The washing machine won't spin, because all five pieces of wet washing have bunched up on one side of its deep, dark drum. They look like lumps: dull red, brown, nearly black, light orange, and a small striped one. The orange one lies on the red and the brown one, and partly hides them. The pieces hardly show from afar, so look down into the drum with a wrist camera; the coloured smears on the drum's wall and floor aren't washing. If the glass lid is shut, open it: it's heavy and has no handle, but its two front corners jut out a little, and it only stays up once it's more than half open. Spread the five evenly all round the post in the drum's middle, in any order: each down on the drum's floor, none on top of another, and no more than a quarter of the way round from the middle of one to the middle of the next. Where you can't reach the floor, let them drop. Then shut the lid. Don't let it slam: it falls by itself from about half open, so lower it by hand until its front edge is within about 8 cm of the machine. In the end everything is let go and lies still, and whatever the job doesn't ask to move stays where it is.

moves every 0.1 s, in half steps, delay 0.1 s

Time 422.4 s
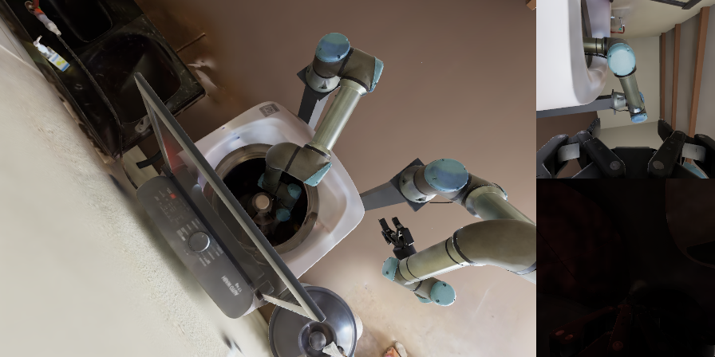C580 R521949328505575566400501506000 L609786268457496590513401501088

R501506505
R498504508501496498500
R492504509504492498500
R487502513505486496500
R486502515505486496500
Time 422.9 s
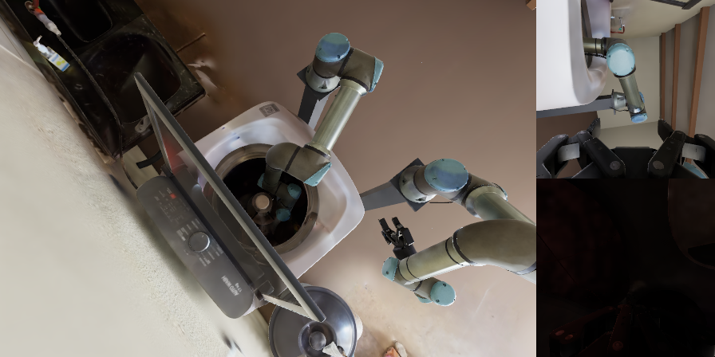C580 R520949329504574567400502503000 L609786268457496590513401501088

R485502517505484496500
R484502519505482496500
R481502521506480494500
R479502520506480494500
R477502519505482496500
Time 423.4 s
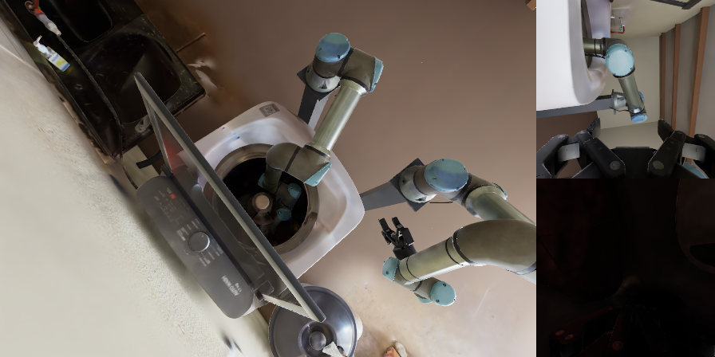C580 R516949332497572569401506489000 L609786268457496590513401501088

R478502517502484497500
R486502512501488498500
R485502510501490498500
R483502509501490498500
R482502510501488498500
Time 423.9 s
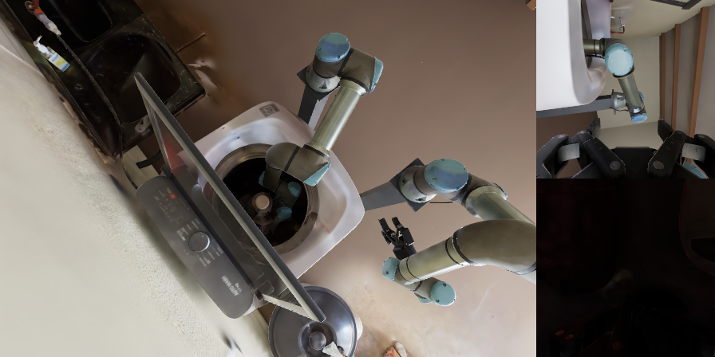C580 R512949334491571569403508479000 L609786268457496590513401501088

R491502511501492498500
R492502509502494501500
R490504508502494501500
R487504506502492501500
R490504506501492498500
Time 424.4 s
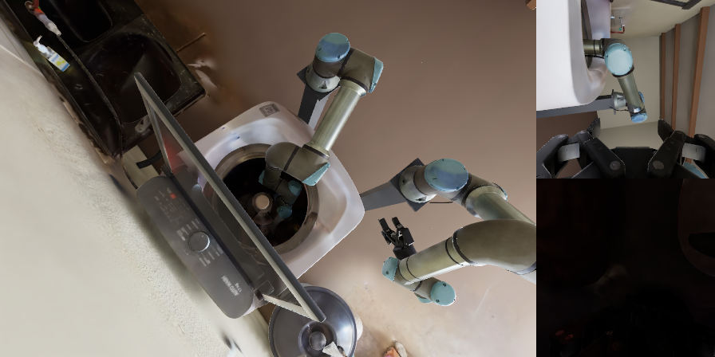C580 R508949335486571569404508472000 L609786268457496590513401501088

R491502507
R493502508501496498500
R493502508500496500500
R493502508
R493502508502496501500
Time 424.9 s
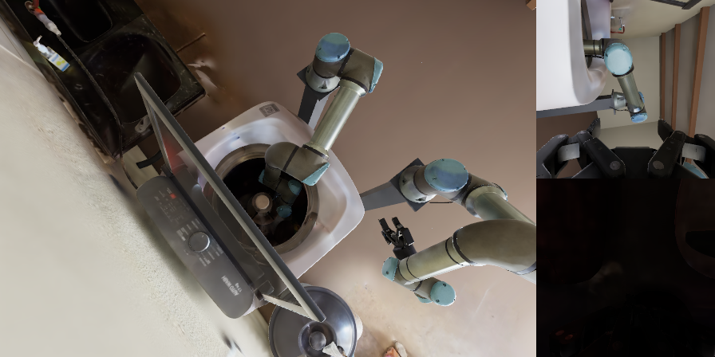C580 R507949335484571568405508469000 L609786268457496590513401501088

R494502506
R495502504502496501500
R497502505500496500500
R496502507
R496502507501496498500
